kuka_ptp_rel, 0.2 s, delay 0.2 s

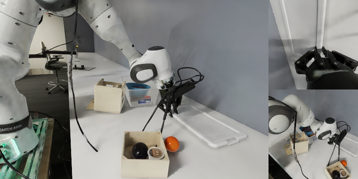R joints -14 26 2 -115 13 164 -112, 683 -150 24, 37 0 -93, -93 2 -37, 27. Camera 225 -662 366, 40 86 -32, 91 -41 3

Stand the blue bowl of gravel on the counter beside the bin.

PTP_REL {A1 0.79, A2 -0.93, A3 -0.89, A4 0.10, A5 -0.68, A6 -1.22, A7 1.20}
GRIP(42.5)
